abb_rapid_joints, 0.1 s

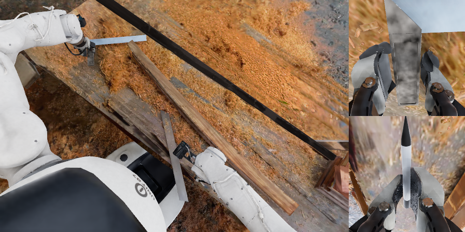R joints 1 -65 -35 -104 -26 -10 58, 294 -95 61, 0 0 -100, 98 18 0, 8. L joints 24 -15 23 -55 -47 12 -35, 263 684 38, 7 11 -99, 80 -60 -1, 31. Camera 232 10 959, 13 14 -98, 74 -67 0
T_ROB_R: MoveAbsJ [0.8,-64.9,-34.7,-103.8,-25.8,-10.1,57.8], vmax, fine, tool0;
T_ROB_R: g_MoveTo 7.7;
T_ROB_L: MoveAbsJ [23.7,-15.2,23.4,-54.7,-47.4,11.9,-34.7], vmax, fine, tool0;
T_ROB_L: g_MoveTo 30.6;

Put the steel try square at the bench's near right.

T_ROB_R: g_MoveTo 1.8;
T_ROB_L: MoveAbsJ [17.3,-8.0,21.9,-61.9,-41.3,15.9,-38.4], vmax, fine, tool0;
T_ROB_L: g_MoveTo 0.0;
